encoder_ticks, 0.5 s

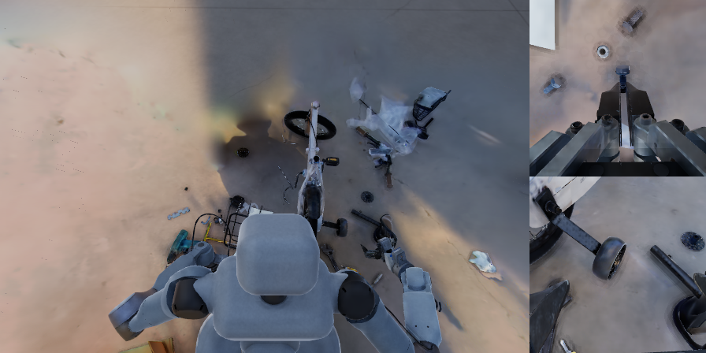R joints -117 50 64 101 25 -3 -35, 311 -470 263, 74 24 -63, 41 -90 15, 101. L joints 74 -44 4 -99 38 18 57, 221 232 47, 2 -17 -99, -99 14 -4, 5. Camera -134 27 1565, 51 0 -86, 0 -100 1
714,2618,2772,3199,2333,2017,1652,101,2885,1548,2090,917,2483,2255,2691,5

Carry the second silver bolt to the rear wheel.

630,2550,2878,3341,2194,1966,1679,101,3104,1693,1987,669,2525,2336,2467,0
